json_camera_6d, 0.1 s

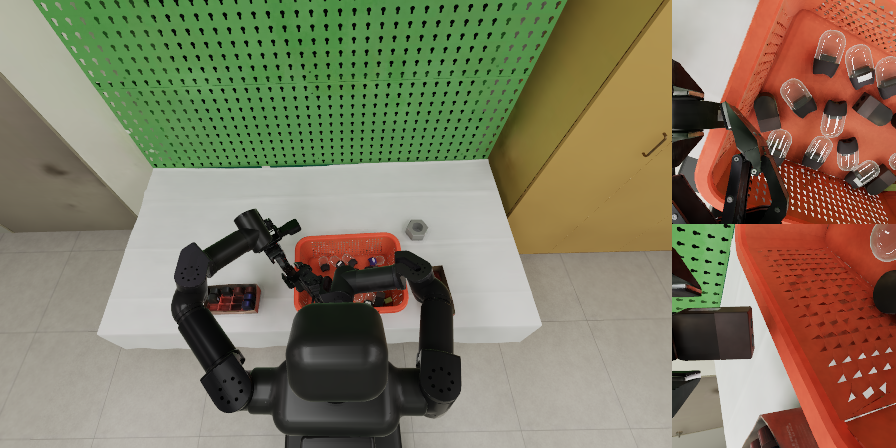R -175 181 1324, -59 -20 78, -69 62 -37, 53. L -189 167 1321, 36 69 62, 39 49 -78, 22. Camera 1403, -2 -53 -85
{"right": {"position": [-0.175, 0.181, 1.324], "rotation": [0.415, 0.759, 0.502, -0.694, 0.620, -0.366], "gripper": 0.053}, "left": {"position": [-0.189, 0.167, 1.321], "rotation": [0.846, -0.525, 0.094, 0.392, 0.492, -0.777], "gripper": 0.022}}

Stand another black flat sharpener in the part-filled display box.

{"right": {"position": [-0.173, 0.184, 1.325], "rotation": [0.420, 0.761, 0.494, -0.694, 0.621, -0.366], "gripper": 0.054}, "left": {"position": [-0.189, 0.167, 1.321], "rotation": [0.846, -0.525, 0.094, 0.393, 0.492, -0.777], "gripper": 0.000}}
